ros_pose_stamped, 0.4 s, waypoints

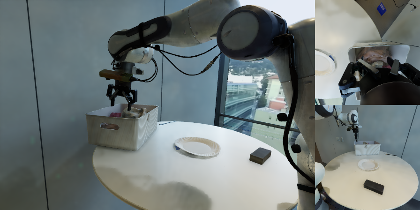R 703 122 194, 15 4 -99, 84 52 15, 87. Camera 35 477 339, 74 -65 -16, -66 -75 3
pose: {position: {x: 0.7028, y: 0.1224, z: 0.1944}, orientation: {x: 0.489, y: 0.869, z: 0.056, w: 0.057}}
gripper: {position: 0.0874}

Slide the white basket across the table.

pose: {position: {x: 0.7112, y: 0.1471, z: 0.1951}, orientation: {x: 0.468, y: 0.880, z: 0.073, w: 0.037}}
